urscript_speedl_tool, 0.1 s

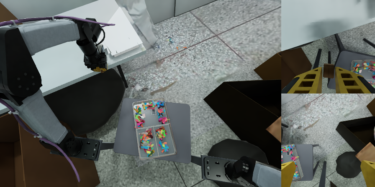R 382 244 178, 8 87 48, 99 -2 -14, 93. L -236 519 359, -1 100 0, 99 1 12, 15. Camera 561, -6 92 38, 100 7 0

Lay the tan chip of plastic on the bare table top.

speedl(in_tool([0.000, 0.000, 0.000, 0.00, 0.00, 0.00]), a=5) # right
rq_move(0) # right
speedl(in_tool([0.072, -0.075, -0.006, -0.01, -0.03, 0.00]), a=5) # left
rq_move(231) # left
